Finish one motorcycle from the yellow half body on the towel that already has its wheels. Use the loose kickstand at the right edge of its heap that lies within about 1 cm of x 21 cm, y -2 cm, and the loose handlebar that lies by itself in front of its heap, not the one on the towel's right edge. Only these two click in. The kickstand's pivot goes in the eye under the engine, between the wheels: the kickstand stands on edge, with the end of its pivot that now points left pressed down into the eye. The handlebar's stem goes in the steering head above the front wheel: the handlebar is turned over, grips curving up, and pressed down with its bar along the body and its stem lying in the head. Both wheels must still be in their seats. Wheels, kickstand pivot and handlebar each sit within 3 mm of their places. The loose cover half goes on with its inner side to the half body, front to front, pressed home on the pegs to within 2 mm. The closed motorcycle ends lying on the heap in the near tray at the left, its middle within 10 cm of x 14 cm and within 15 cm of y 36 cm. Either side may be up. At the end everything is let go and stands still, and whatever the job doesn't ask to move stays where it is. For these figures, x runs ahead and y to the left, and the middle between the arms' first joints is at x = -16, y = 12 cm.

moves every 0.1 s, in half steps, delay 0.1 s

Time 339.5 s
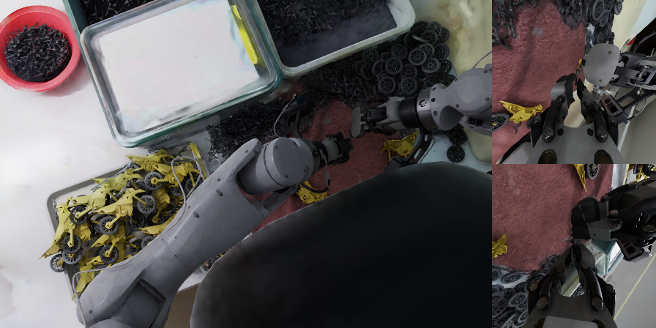C582 R551713305433575497425434505007e643619267 L551713296568568529565427520002e451670222

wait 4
L500500500502500501514
L500500500502500501508
L500500500499500502505
hold
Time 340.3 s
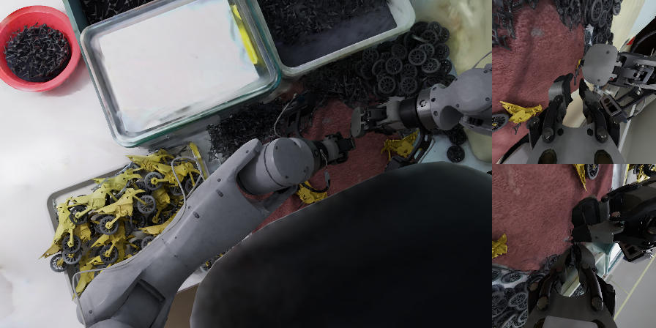C582 R551713305434575498425434505007e643619267 L551713297567568529565427519009e451670222

hold
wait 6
L491492497
L482482492
L462478483502504501509
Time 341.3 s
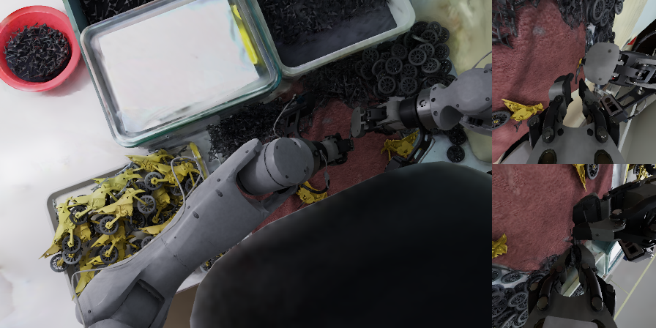C582 R551713305433575498425434505007e643619267 L550712295567568529566427520009e449670222

L447480476503506503509
R499500496494510498494 L434492471502508507506
R499502491491518497494 L435498467501512509500
R496502486489518496494 L433504467503514510500
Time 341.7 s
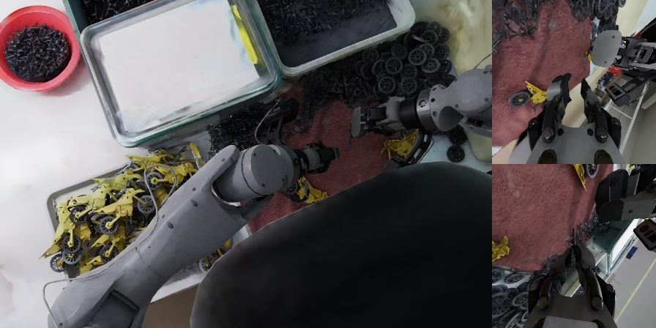C582 R551713305434575499425435510007e643619267 L540710290566570526569429516017e440668219

R498502489492510497494 L457502477504510508500
R498502489493512496494 L455504476502510507500
R500504487491518495494 L446504467502512507500
R498502482489518496494 L429508465502512511500e451482471
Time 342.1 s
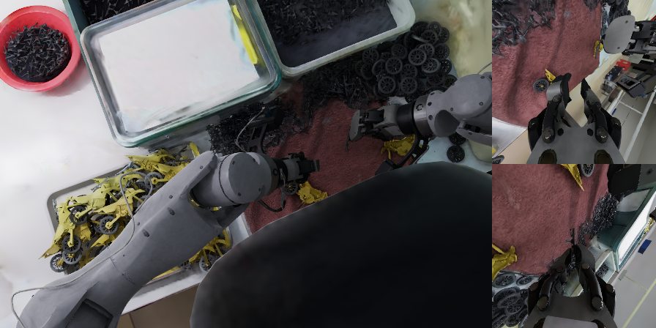C582 R550714303437577502425438524007e644619265 L528711283564574520574433508017e430664216

R498504487492512497494 L455504476502508507500e472490478
R498502489492512497494 L458500480503508505500
R498504487491516495494 L445502469502512507500
R497504484489518494494 L432506464502514511500
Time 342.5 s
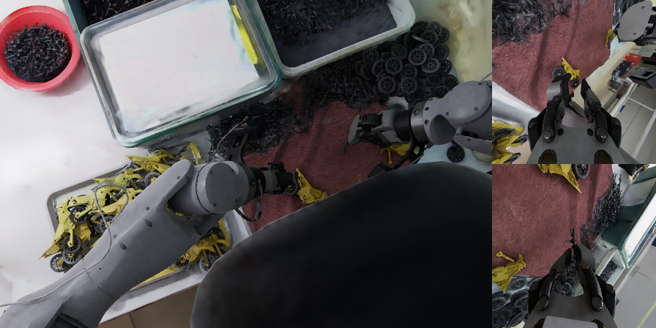C582 R550714301439579504426441534007e644619264 L519711278562577517577437502017e424661212

R498502489492512497494 L455504476502510507500
R498504487491516497494 L482500492
R498506482485526493494
R496506473484528492494
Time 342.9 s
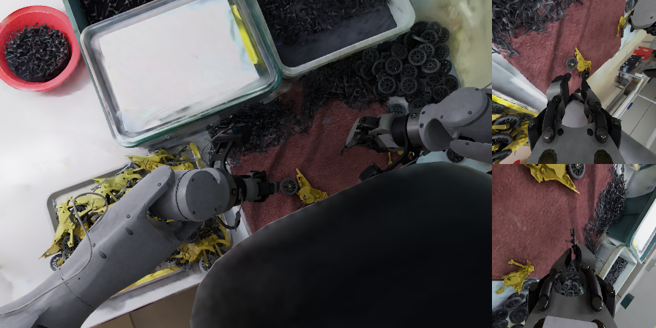C582 R550715298443582507431448551007e644619264 L512712275560579514580440498017e418657209

R494504473484528492494
R494504475481528494494
R494504475481528494494
R495506477484528492494
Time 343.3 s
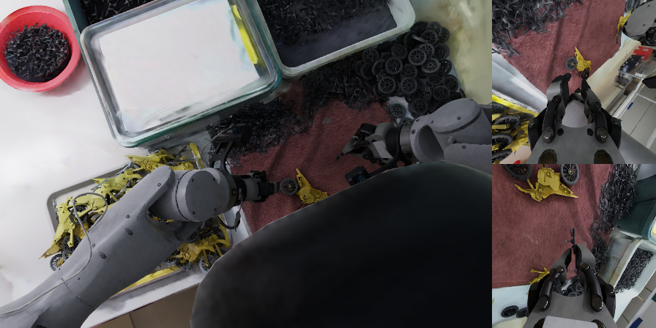C582 R549716294449585508443459571007e644619266 L512712275560579514580440497017e418657209

R494506475484528492494
R492506474484526492494
R494504475484526492494
R494504475484528492494
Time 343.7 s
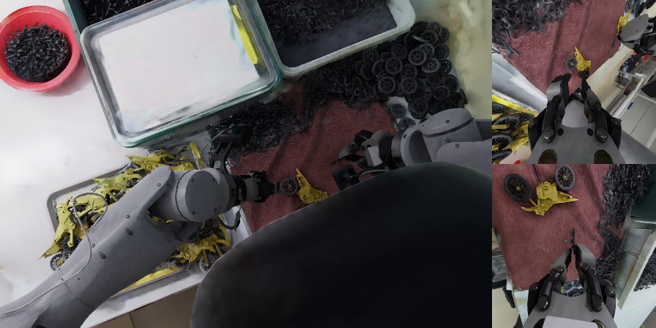C582 R548717289455589508458471586007e642619270 L512712275560579514580440497017e418657209

R493504477484528492494
R493504477484526492494
R493504478484528492494
R493504478484528492494
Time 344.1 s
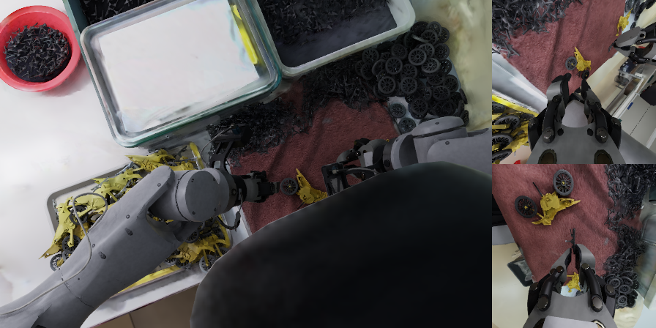C582 R548718285462592506478485596007e638618274 L512712275560579514580440497017e418657209

R493504477484526492494
R493504477484526492494
R493504478485528493494
R493504478485528493494
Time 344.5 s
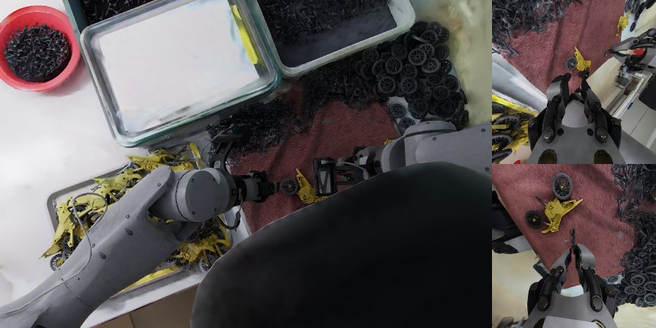C582 R547719281468595502499497600007e635618280 L512712275560579514580440497017e418657209

R493504477484528492494
R493504477484528492494
R493504478483528494494
R493510478483526494494
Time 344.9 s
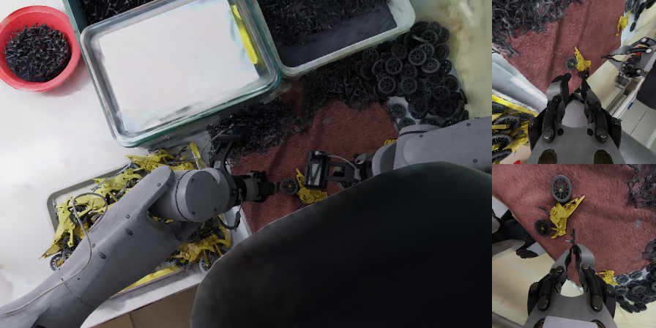C582 R546720276473596496520509597007e631619284 L512712275560579514580440497017e418657209

R494516485487524494494e475502525
R497514490491516495494e478502520
R499514497497506497494
R499514504
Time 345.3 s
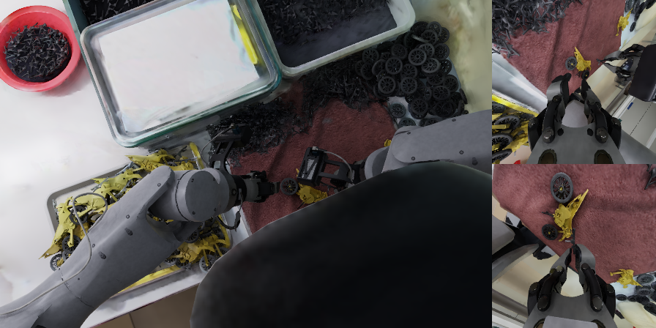C582 R545722273475597493532515593007e627620287 L512712275560579514580440497017e418657209

R499514502
R499514502
R501514503
R501514503
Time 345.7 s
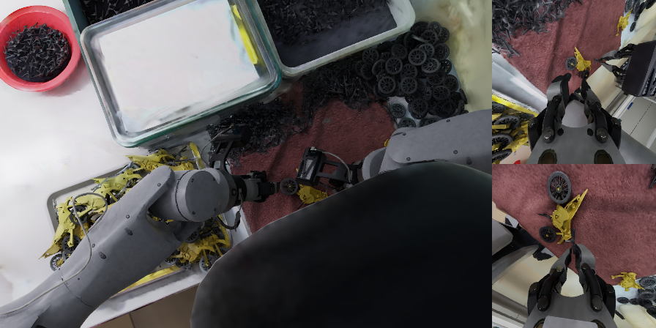C582 R545725273475597493533515593007e626621288 L512712275560579514580440497017e418657209

R502510501
R500506500
hold
hold
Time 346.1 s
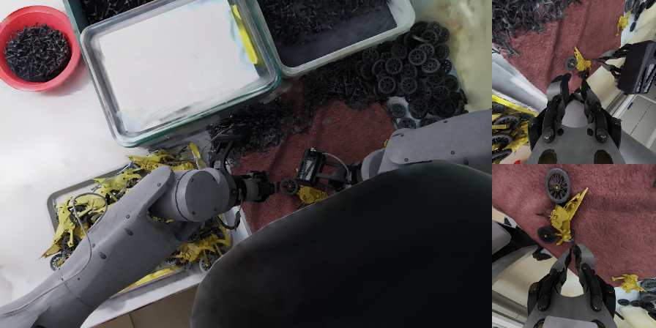C582 R545726273476597493532515593007e626621288 L512712275560579514580440497017e418657209

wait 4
R500508500495502503494
R499516497492502504494
R501518498492502504494
R499516496494502504494
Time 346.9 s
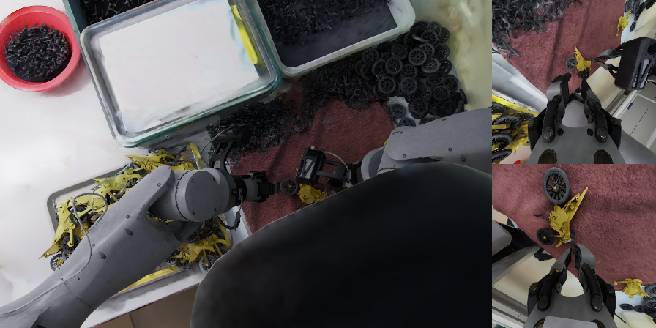C582 R545728273473596489533520592007e626622288 L512712275560579514580440497017e418657209

R500510500497502503494
R501510498494500504494
R500510500492500506494
R502510501494500504494
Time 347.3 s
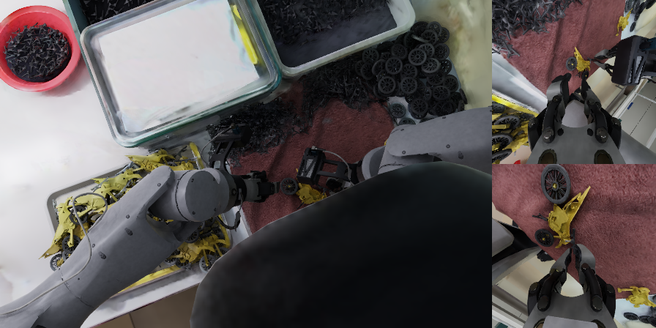C582 R544730272470594485532525591007e626623288 L512712275560579514580440497017e418657209

R501510503
R500510500
R500506500
hold
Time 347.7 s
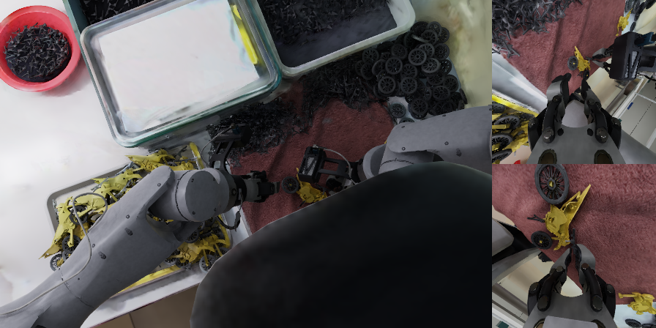C582 R544732273469594485532526591007e626624288 L512712275560579514580440497017e418657209

hold
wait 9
R500498500503502497494
R500496500508502494494
R499494497510500495494
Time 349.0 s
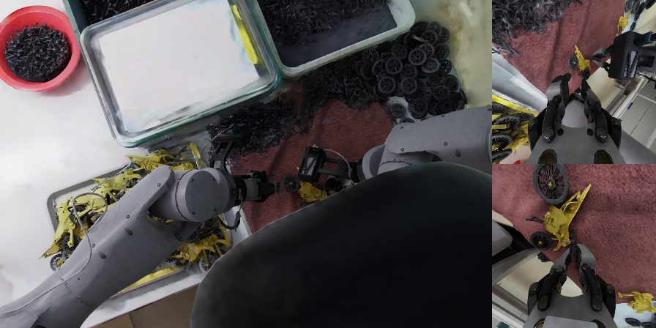C582 R545732273471595488534522592007e625624289 L512712275560579514580440497017e418657209

R499494496510498495494
R499494496508498494494
R497492495508500494494
R497494497505500497494
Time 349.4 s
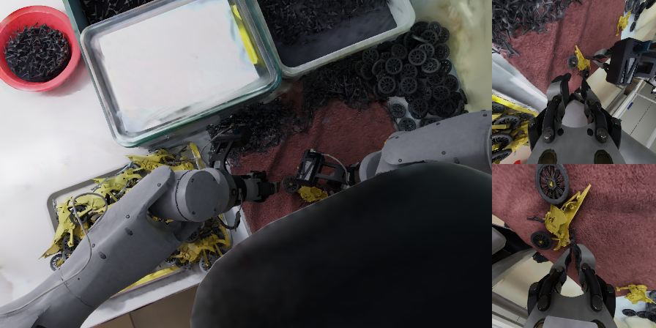C582 R545731273475596493534516593007e624624289 L512712275560579514580440497017e418657209

R497496495
hold
hold
hold
hold
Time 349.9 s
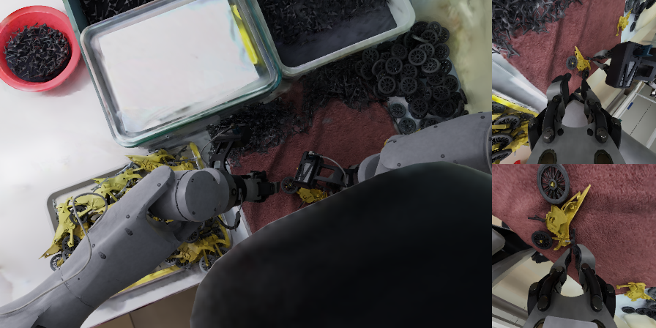C582 R544731273475597494534514593007e623624290 L512712275560579514580440497017e418657209

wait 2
R500500500500500500514
R500500500500500500508
R500500500500500500505
hold
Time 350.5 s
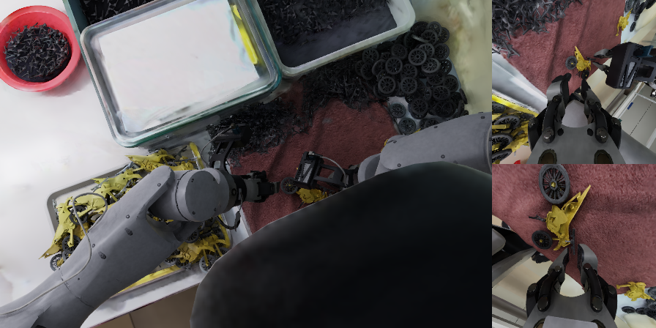C582 R544731273475597494534514593015e623624290 L512712275560579514580440497017e418657209

hold
hold
R502490501
R506478502
R509462503
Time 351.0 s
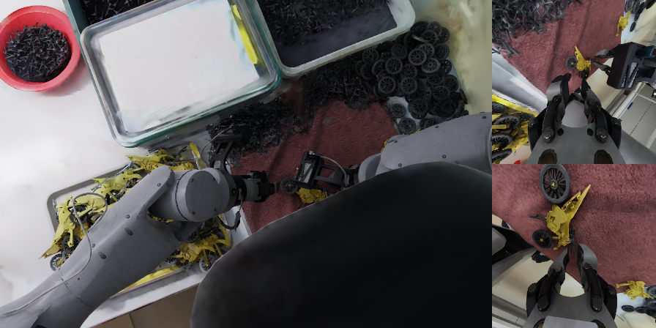C582 R545729273475597494534514593014e625622288 L512712275560579514580440497017e418657209

R513452505
R533460520503492497533
R552474534506484494533
R550486538506486494522
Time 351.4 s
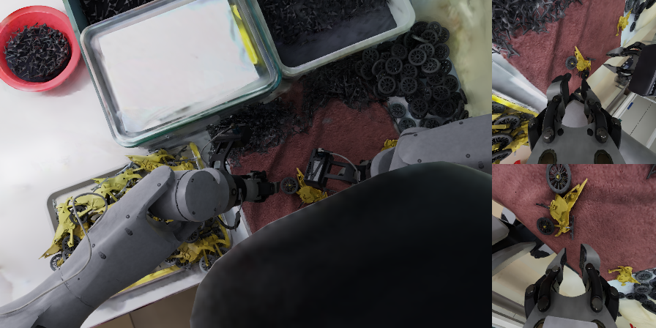C582 R550722275477597494529513595033e631619283 L512712275560579514580440497017e418657209

R550492538504486493505
R560496541504482493500
R564498547505482491500
R564498547505484491500
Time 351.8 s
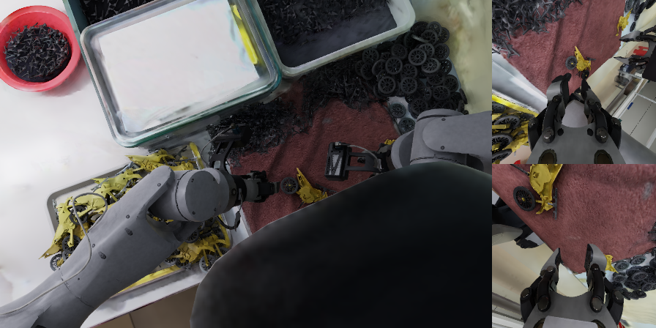C582 R563720282484599494514508599046e639618274 L512712275560579514580440497017e418657209

R564498547507482492500
R565498545505484491500
R565498545505484491500
R564498549507482492500
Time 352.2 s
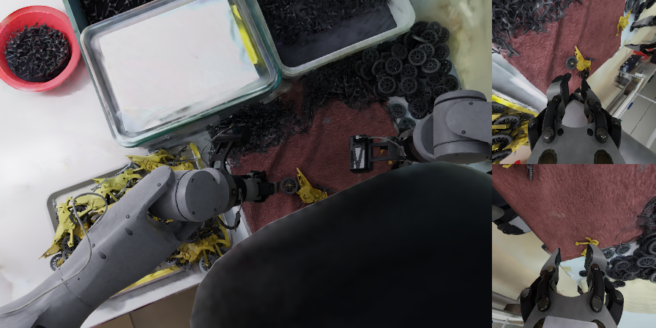C582 R575720290491599495499505600046e643619266 L512712275560579514580440497017e418657209

R559498543505484491500
R539498528504492495500
R532498524503492497500
R531498521503490497500
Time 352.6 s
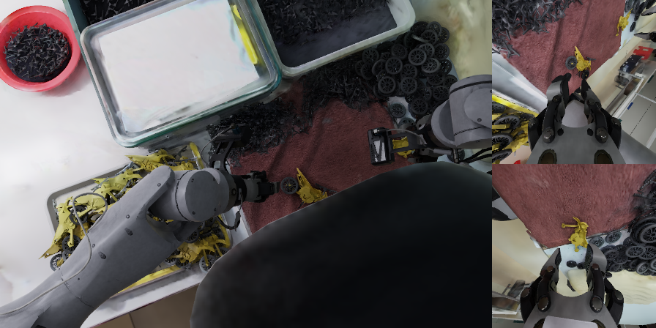C582 R584720296496600497489502599046e646620261 L512712275560579514580440497017e418657209

R530498525504492495500
R523498518501494496500
R522498516501496498500
R518500515503496499500
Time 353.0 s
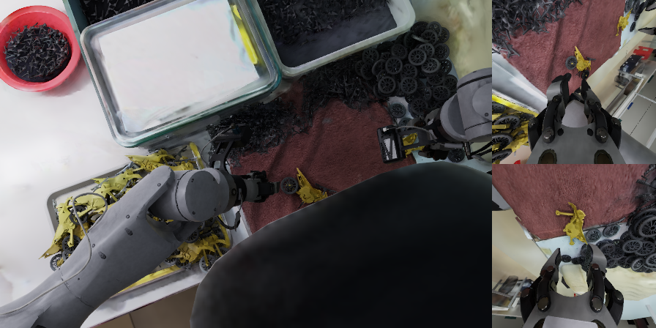C582 R589719299498600498483501599046e646620259 L512712275560579514580440497017e418657209

R515500511
R512498508501498498500
R511498510
R513500511501496498500
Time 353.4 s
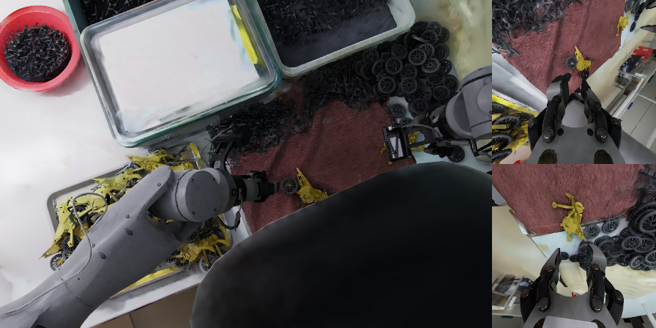C582 R591719301499600499481501598046e647620258 L512712275560579514580440497017e418657209

R511500510
R506500506
R503498505
R503500503
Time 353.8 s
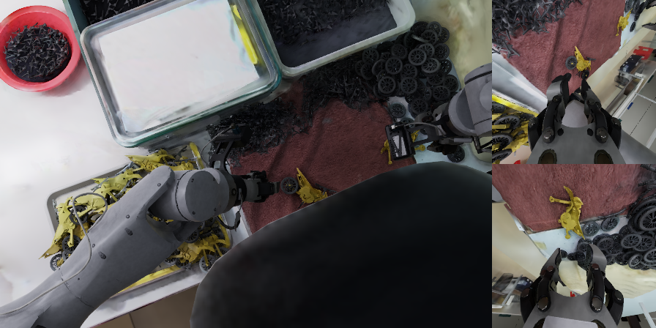C582 R592719302500600499480501598046e646620260 L512712275560579514580440497017e418657209

R503500503
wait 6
R484518492504500489500
R469532485505500479500
R468528476499494483500
R476524483498492487500
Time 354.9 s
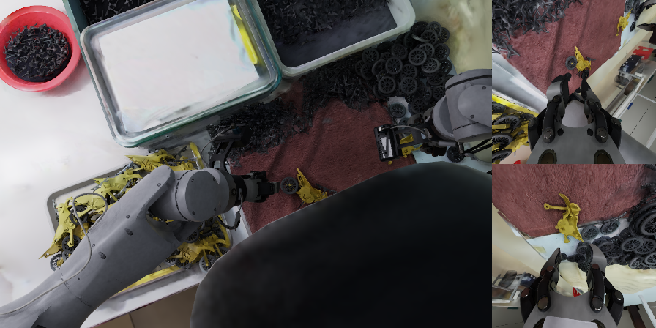C582 R589723301508600502482499598046e643619267 L512712275560579514580440497017e418657209

R481524487500496487500
R485524489502496488500
R489522490501498490500
R494514494500498494500
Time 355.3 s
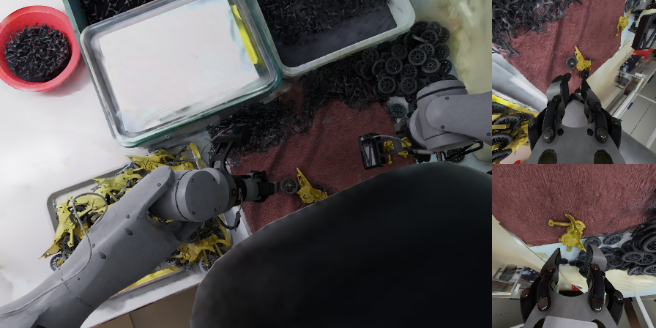C582 R585728299516599503481500598046e636617278 L512712275560579514580440497017e418657209

R497512497
R501512498
R501514498
R501514498
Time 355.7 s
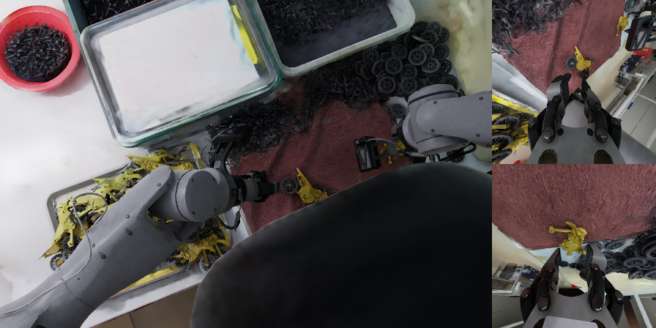C582 R585729299517599503480500598046e633617281 L512712275560579514580440497017e418657209

R501512498
R501508498
R501506498
R501506498
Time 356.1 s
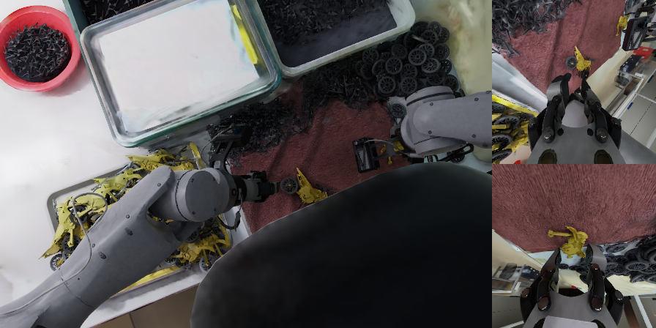C582 R585731299517599503480500598046e632618282 L512712275560579514580440497017e418657209

R501504498
R500502500500500500494
R500502500500500500494
R500502500500500500487
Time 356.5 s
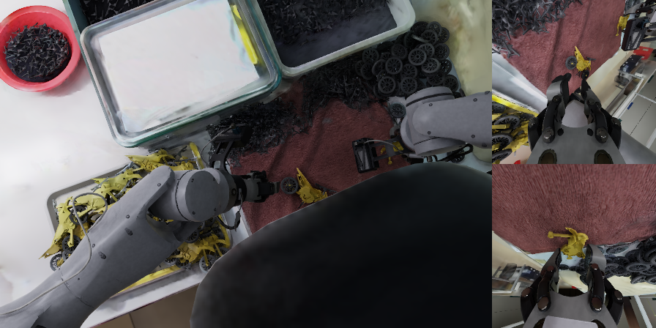C582 R585732299517599503480500598041e632618283 L512712275560579514580440497017e418657209

R501502498500500500487
R501500498500500500487
R501500498500500500494
R500502500500500500494
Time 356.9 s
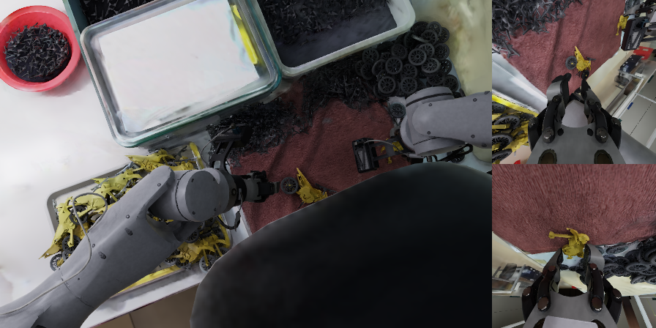C582 R585732299517599503480500598038e632618283 L512712275560579514580440497017e418657209

R500502500500500500494
R501500498498500499504
hold
hold
hold
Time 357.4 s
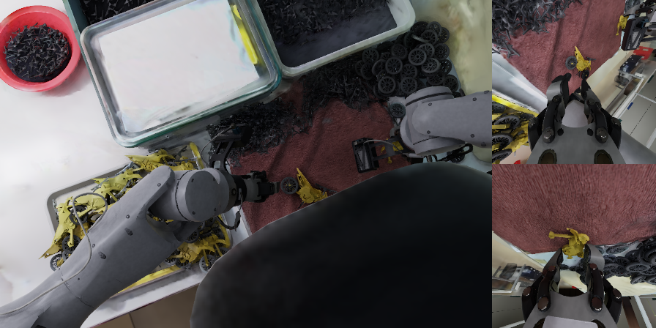C582 R585732299517598503480501598038e632618283 L512712275560579514580440497017e418657209

hold
R500498500
R500496500
R500494500
R499492502
R500494500
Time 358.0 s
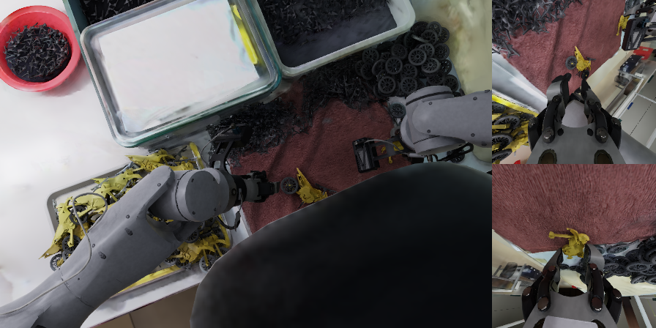C582 R585731299517598502480501598038e632618283 L512712275560579514580440497017e418657209

R498496499
hold
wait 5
R499480502
R499460502
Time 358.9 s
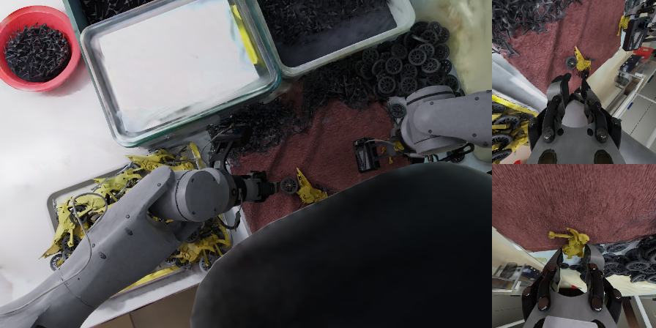C582 R585730298518598502480502598038e634617280 L512712275560579514580440497017e418657209

R487452502502500513500
R477450499502500524500
R474460495504502533500
R472468497503502535500
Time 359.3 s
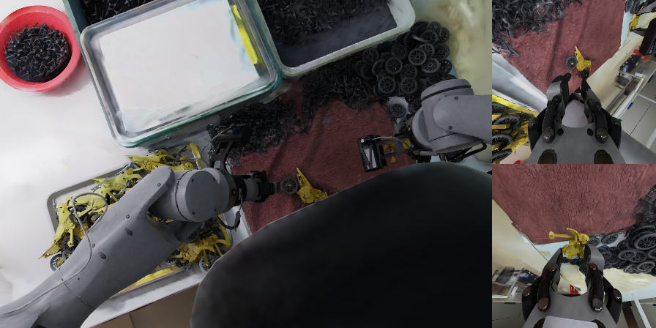C582 R582721298507600503478499598038e640617272 L512712275560579514580440497017e418657209

R474476495501502534500
R473478497503502535500
R474480495501502534500
R474480495501502534500
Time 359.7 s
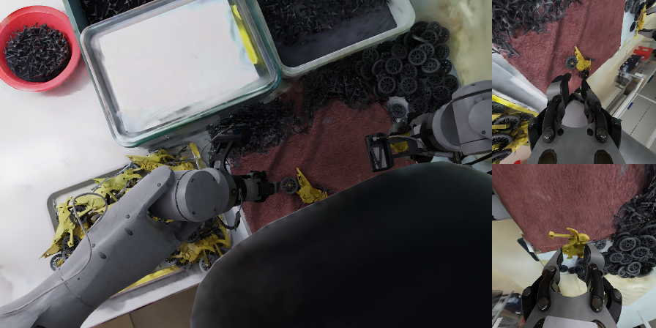C582 R576717297482598504479492597038e647621256 L512712275560579514580440497017e418657209

R473480497501502534500
R476480496501502534500
R478480497502502532500
R480482497502502532500
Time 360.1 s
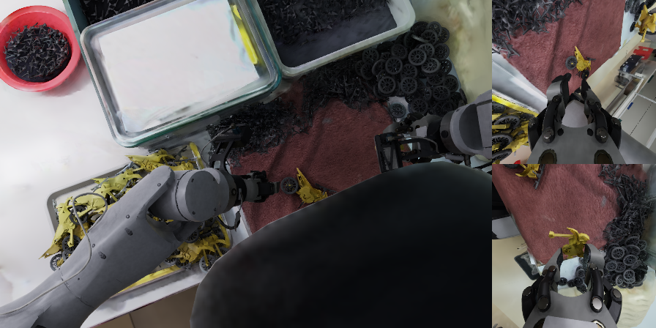C582 R569712296456590505481485597038e650625243 L512712275560579514580440497017e418657209

R478482497502502532500
R480484495500502532500
R479484493500500532500e501494484 L518486502506498487500
R479484495500500532500e502488494 L536470506513498475500
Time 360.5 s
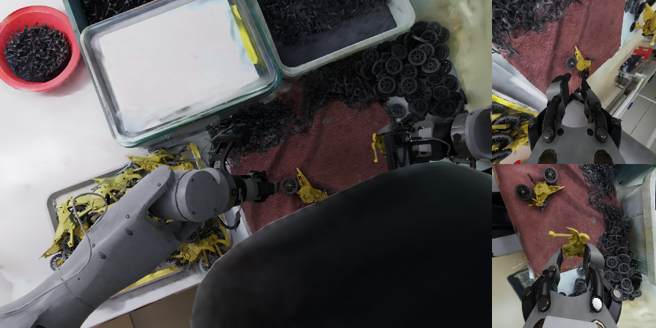C582 R563707295435576506485480597038e650626236 L513711275562577516578437496017e418658208

R479486493500500532500 L542464501515498467500
R479486493500500532500 L541464503515498467500
R479486493498500531500 L539468503515498469500
R479486495500500532500 L540466505515498469500
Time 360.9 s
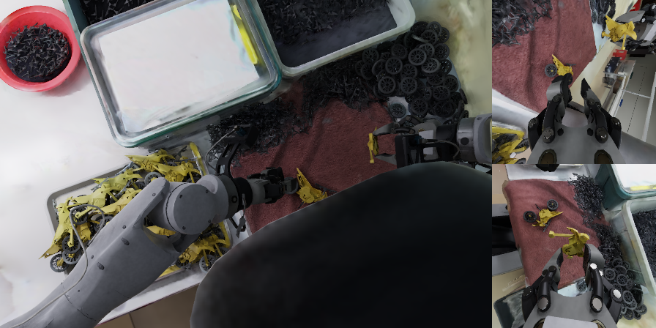C582 R558703294419558506490477597038e650626236 L522703276578558525562422488017e420661202

R479486495500500532500 L541466503515496469500
R477486492500500532500 L540466505515496469500
R477486494500498532500 L541466503515498469500
R477486494500498532500e497498546 L540466505515498469500e535530478
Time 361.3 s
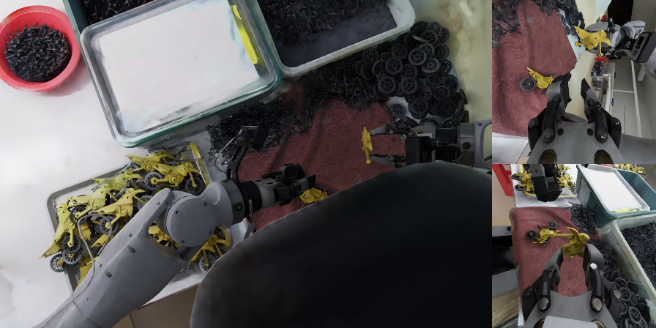C582 R553698292407537506496474596038e650627239 L530695277588536531543412479017e423665197

R479488495501498528500 L539470505512498470500e536530481
R482492492501498523500 L532476505511498474500
R485494495500498519500 L524482504509498480500
R492498497499498508500 L514492503503498491500
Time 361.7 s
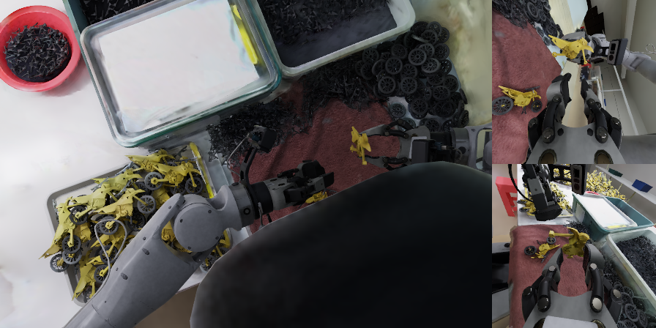C582 R548695292402519506501473596038e649627246 L537689278593516534526408471017e429669195

R494498498500498506500 L512492502503498492500
R494496498501500511500 L511488504505498491500
R494498498501498509500 L512490502506500489500
R494498500500498506500 L510494501503500491500
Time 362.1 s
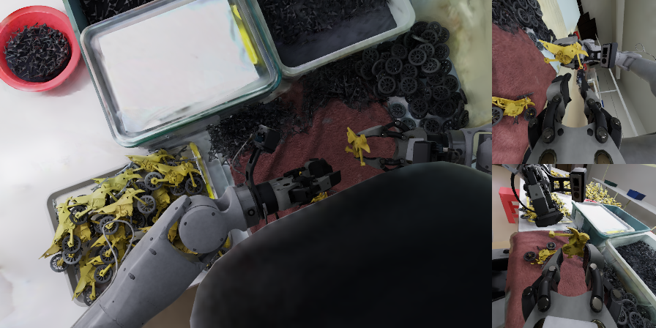C582 R547694291401513506502473596038e648628250 L539687278593509535521408468017e431671195

R495496503500500506500 L510496501503498492500
R496496501500500506500 L510494501503500492500
R496498501501500509500 L513494500503500492500
R497498501500500506500 L510494501
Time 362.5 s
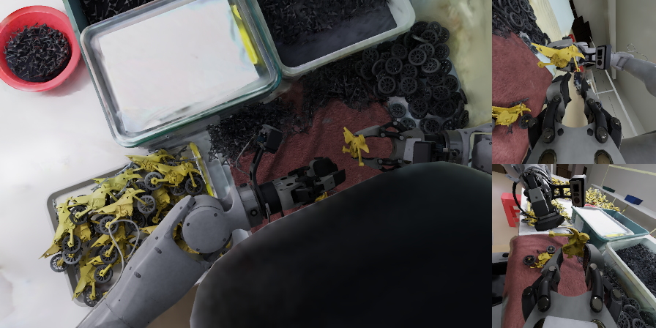C582 R546693291400507505503472596038e647630250 L541685279593503536516407466017e433672195

L507498498
hold
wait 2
L514498503501498498500
L525496508501496498500
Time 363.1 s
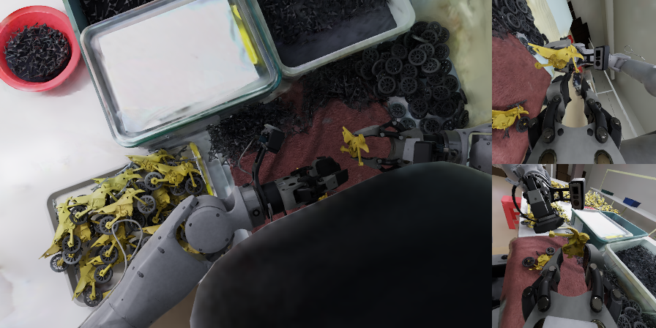C582 R546693291400506505503473596038e647631250 L542685279593502536516408465017e434673195

L527498507
L520500505498498499500
L513502505
L513502505
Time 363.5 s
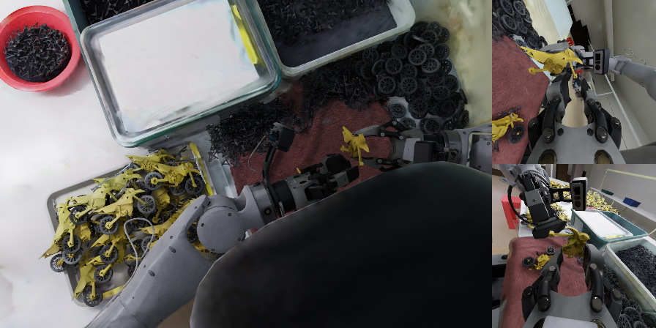C582 R546693291400506505503473596038e647631250 L546684280593502538515407466017e437674196

L513502506
L513502506
L510502508
L509500505
